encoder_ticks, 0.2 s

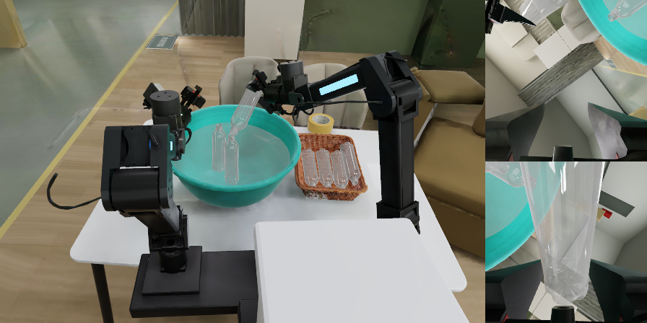R joints 28 112 74 18 -9 59, 496 41 360, 75 57 -33, -4 54 84, 49. L joints 2 58 23 30 12 -52, 354 224 406, 98 -18 -9, 3 61 -79, 55. Camera -466 128 847, 78 -5 -62, -5 -100 1
2364,3317,2895,2249,1949,2720,49,2067,2706,2311,2390,2180,1460,55

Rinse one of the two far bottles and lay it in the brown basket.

2367,3317,2898,2246,1960,2359,8,2152,2729,2380,2273,2315,1594,56
